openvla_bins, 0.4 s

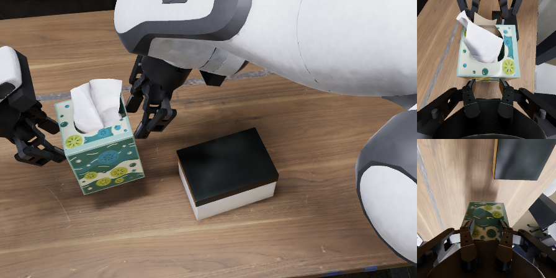R -120 -36 864, -45 64 62, 35 77 -54, 51. L -253 3 841, 45 36 82, 34 77 -53, 51. Camera 879, 0 -56 -83

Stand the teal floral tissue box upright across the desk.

96 140 153 128 128 128 153 96 140 153 128 127 127 153
